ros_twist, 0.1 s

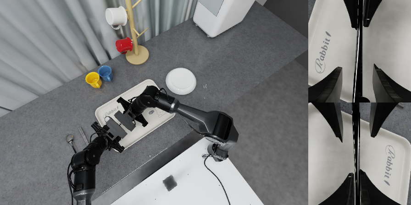R 367 11 112, 16 54 -83, 91 24 33, 5. L 352 81 103, 40 -41 -82, -91 -24 -33, 39. Camera 155 -4 760, 29 -20 -93, -56 -83 0

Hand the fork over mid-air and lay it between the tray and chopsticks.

right_twist: {linear: {x: 0.000, y: 0.000, z: 0.000}, angular: {x: 0.00, y: 0.00, z: 0.00}}
right_gripper: {position: 0.000}
left_twist: {linear: {x: 0.000, y: 0.000, z: 0.000}, angular: {x: 0.00, y: 0.00, z: 0.00}}
left_gripper: {position: 0.039}
